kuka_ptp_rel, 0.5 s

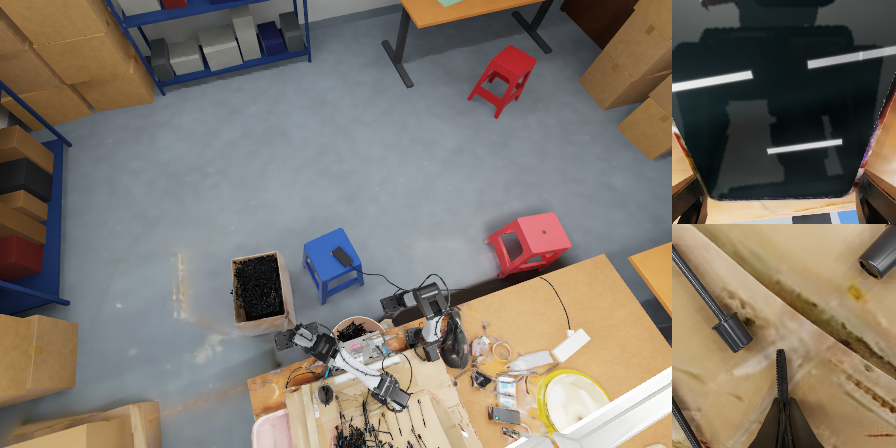R joints 42 122 103 -62 1 5, 338 25 156, 13 8 -99, 59 -81 1, 3. L joints 1 98 32 -36 -2 10, 157 279 17, -22 3 -98, -16 -99 1, 77. Camera 236 -154 1726, -40 13 -90, 31 95 0

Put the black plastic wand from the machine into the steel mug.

R: PTP_REL {A1 -0.21, A2 -6.44, A3 -2.74, A4 0.83, A5 0.68, A6 0.11}
R: GRIP(0.0)
L: PTP_REL {A1 -3.42, A2 -9.54, A3 -8.87, A4 -0.69, A5 0.32, A6 -1.49}
L: GRIP(36.8)
